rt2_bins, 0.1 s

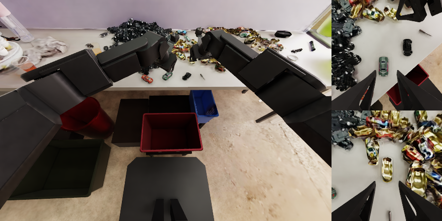R 768 -151 44, 47 17 -87, 32 -95 -1, 53. L 655 6 74, 39 -31 -87, -62 -78 0, 46. Base. Camera 217 27 424, 49 -2 -87, 0 -100 2

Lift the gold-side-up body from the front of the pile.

0 129 128 128 128 127 128 115 128 128 128 128 128 128 133 128 128 128
